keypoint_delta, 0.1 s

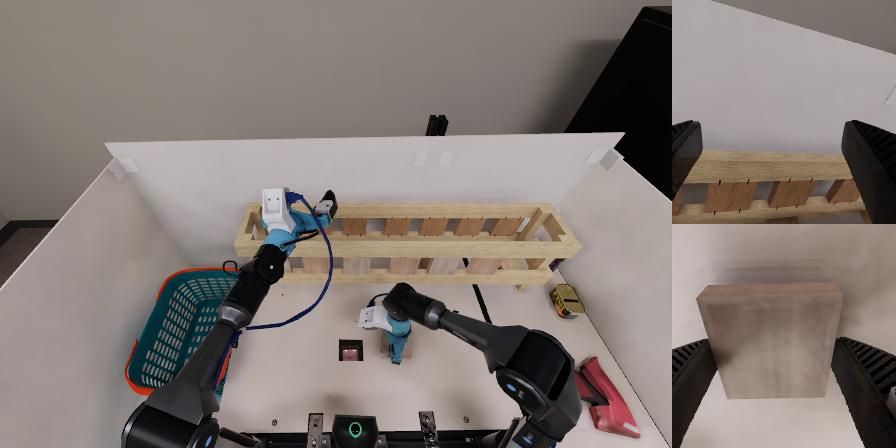R 161 816 302, 11 99 2, 21 -4 98, 77. L -73 471 517, 29 10 95, 93 -27 -25, 94. Camera 1009, -1 74 67, 100 2 0

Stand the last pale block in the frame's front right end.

R542486509491504566489496482 L500500500504499499496502501
